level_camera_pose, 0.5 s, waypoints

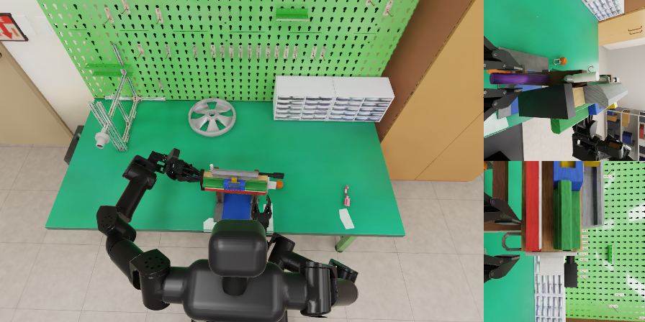R 86 1230 589, 5 -2 100, 100 2 -5, 45. L -209 1202 682, 86 50 -7, -8 0 -100, 26. Camera 1428, 0 84 54, 100 0 0
R521808397505498600600502495045 L448801420586550493492500400026

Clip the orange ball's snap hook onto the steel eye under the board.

R527814395487505599599491513045 L436795422586550493492500400029
